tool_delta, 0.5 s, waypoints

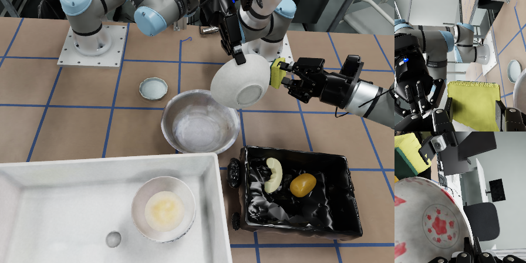R 125 422 441, 36 31 -88, -10 -93 -36, 6. L 247 483 466, -84 17 52, 19 98 -3, 47. Camera 798, 5 86 50, 100 -6 0

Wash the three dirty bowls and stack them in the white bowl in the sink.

R501501500500500500494 L507499495500500500460
